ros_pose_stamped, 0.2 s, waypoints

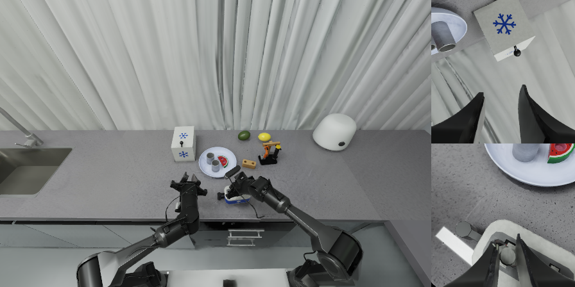R 320 -41 118, 47 34 -82, 59 -81 1, 13. L 323 150 212, 94 13 -33, 4 88 47, 29. Camera -64 31 822, 69 0 -73, -2 -100 -2
right_pose: {position: {x: 0.3205, y: -0.0407, z: 0.1176}, orientation: {x: -0.906, y: -0.297, z: -0.289, w: 0.091}}
right_gripper: {position: 0.0126}
left_pose: {position: {x: 0.3231, y: 0.1501, z: 0.2119}, orientation: {x: 0.154, y: 0.799, z: 0.190, w: 0.549}}
left_gripper: {position: 0.0295}

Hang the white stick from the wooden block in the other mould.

right_pose: {position: {x: 0.3224, y: -0.0398, z: 0.1130}, orientation: {x: -0.907, y: -0.293, z: -0.288, w: 0.096}}
right_gripper: {position: 0.0000}
left_pose: {position: {x: 0.3230, y: 0.1500, z: 0.2120}, orientation: {x: 0.154, y: 0.799, z: 0.190, w: 0.549}}
left_gripper: {position: 0.0303}
